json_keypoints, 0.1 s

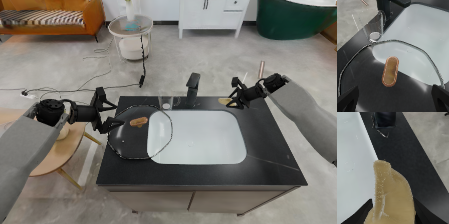R 723 -240 65, 26 61 -75, 92 -39 1, 48. L 560 256 169, 39 -74 -55, -88 -47 0, 89. Base. Head 0 50. Camera 161 61 664, 64 0 -77, 0 -100 0
{"right": {"points": [692.1, -312.4, 155.0, 692.1, -226.4, 64.7, 754.7, -252.7, 65.2]}, "left": {"points": [513.0, 345.1, 234.1, 512.0, 230.7, 168.7, 608.3, 281.8, 168.6]}, "base": [0.0, 0.0, 0.000], "head": [0.000, 0.877]}

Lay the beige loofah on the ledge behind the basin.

{"right": {"points": [710.8, -301.7, 155.2, 735.8, -225.8, 64.9, 757.7, -236.6, 65.2]}, "left": {"points": [512.7, 344.9, 234.1, 512.0, 230.5, 168.6, 608.1, 281.9, 168.5]}, "base": [-0.1, -0.1, 0.000]}
